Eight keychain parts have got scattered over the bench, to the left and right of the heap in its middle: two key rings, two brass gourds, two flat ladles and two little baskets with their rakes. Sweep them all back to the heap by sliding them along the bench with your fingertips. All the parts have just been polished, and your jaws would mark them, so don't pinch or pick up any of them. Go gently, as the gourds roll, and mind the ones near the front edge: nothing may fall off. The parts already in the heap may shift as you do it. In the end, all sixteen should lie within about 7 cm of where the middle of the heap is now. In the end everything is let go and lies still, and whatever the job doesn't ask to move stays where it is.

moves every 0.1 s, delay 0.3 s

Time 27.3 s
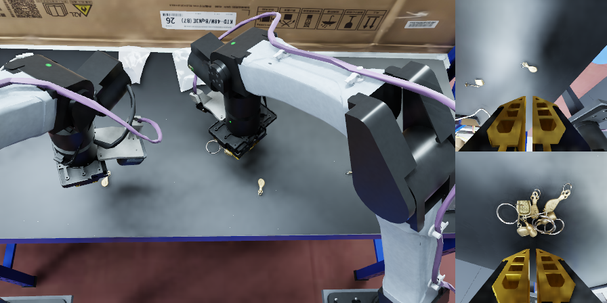C566 R520670321510599490572499569005 L450663306487599497533502406005

R521496470500492500500 L497524491496500503500
R510494486502494502500 L497521491495500503500
R504499495504494502500 L496519490495500503500
R500504499504494503500 L496519490495500503500
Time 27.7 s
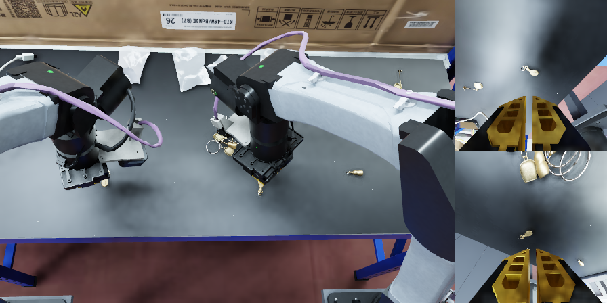C566 R530667307514598486569500572005 L451666307488599499533503406005

R501507497503494502500 L496519489495500503500
R501505498503494502500 L495519489494500503500
R499502501504494502500 L495518489494500503500
R498499502503495502500 L496517489494500503500
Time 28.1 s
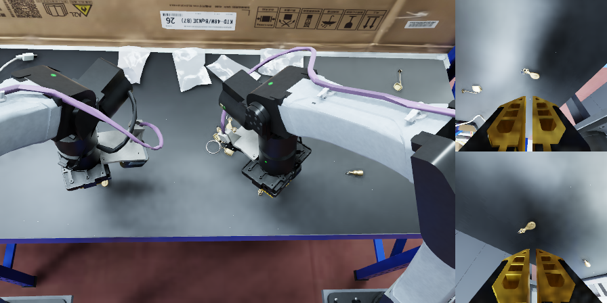C566 R533669304514598486567501574005 L451667307488599500533504406005

R498499502503495501500 L496517488494500504500
R498500502503495501500 L495517487494500504500
R500503501502495501500 L495517487494500504500
R501503501502495500500 L495517488495500503500
